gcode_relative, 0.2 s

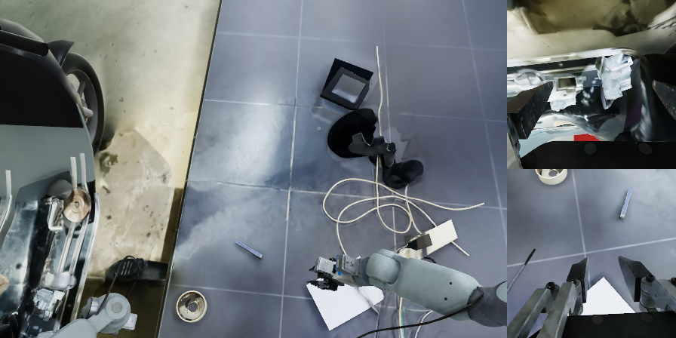R 345 -192 387, 13 55 -83, 97 -23 0, 36. L 204 510 367, -3 57 -82, -99 7 9, 101. Camera 79 -36 1670, 45 1 -89, -1 -100 -2

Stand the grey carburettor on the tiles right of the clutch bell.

T1 G91 G1 X-1.4 Y-0.7 Z0.0 A0.5 B0.3 C0.1 S36.2
T2 G91 G1 X-3.9 Y11.1 Z-1.5 A1.4 B-0.7 C1.7 S101.4
